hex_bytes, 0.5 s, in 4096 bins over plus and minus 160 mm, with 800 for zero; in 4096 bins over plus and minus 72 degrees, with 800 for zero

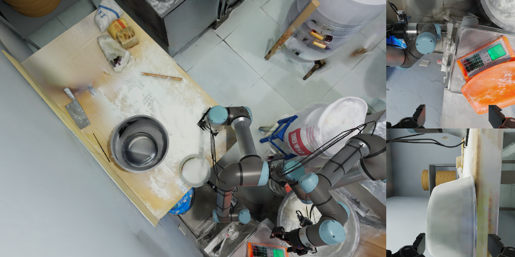R 100 1515 -67, -76 -9 65, -6 100 7, 87. L 391 1111 -318, -32 87 -38, 78 2 -63, 88. Camera 1541, 0 98 19, 100 0 0

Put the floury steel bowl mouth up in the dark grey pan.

8075918828998007FC3CD800800800800800800000
